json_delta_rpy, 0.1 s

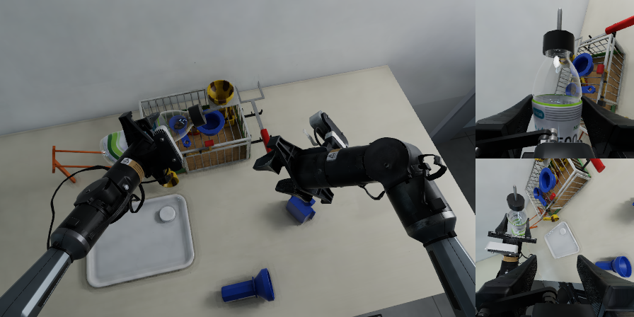R 313 -156 307, 38 59 -71, -44 -56 -70, 62. L 488 37 249, 81 -43 -40, -54 -26 -80, 69. Camera 68 -40 864, 46 -10 -88, -21 -98 0

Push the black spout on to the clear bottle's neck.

{"left": {"position": {"x": 3.4, "y": 8.8, "z": -1.3}, "rotation": {"roll": 1.7, "pitch": 0.3, "yaw": 1.4}, "grip": 0.55}}
